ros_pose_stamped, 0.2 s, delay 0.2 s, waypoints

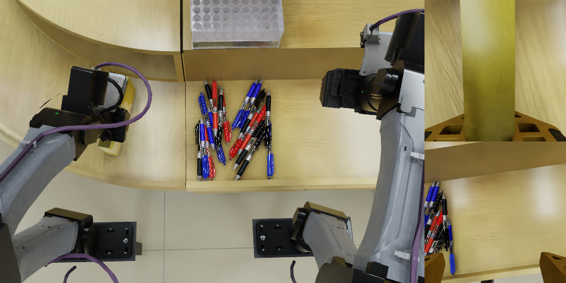R 237 -293 223, 42 -6 -90, -13 -99 0, 74. L 257 170 62, 42 -9 -90, -22 -98 0, 19. Camera -41 -25 837, 30 -2 -95, -2 -100 1
right_pose: {position: {x: 0.2371, y: -0.2933, z: 0.2231}, orientation: {x: 0.974, y: -0.064, z: 0.218, w: 0.014}}
right_gripper: {position: 0.0740}
left_pose: {position: {x: 0.2565, y: 0.1700, z: 0.0616}, orientation: {x: 0.970, y: -0.108, z: 0.217, w: 0.023}}
left_gripper: {position: 0.0189}

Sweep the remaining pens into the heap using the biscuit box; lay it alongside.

right_pose: {position: {x: 0.2368, y: -0.2932, z: 0.2228}, orientation: {x: 0.973, y: -0.065, z: 0.219, w: 0.016}}
right_gripper: {position: 0.0746}
left_pose: {position: {x: 0.2516, y: 0.1691, z: 0.0562}, orientation: {x: 0.971, y: -0.109, z: 0.210, w: 0.025}}
left_gripper: {position: 0.0000}
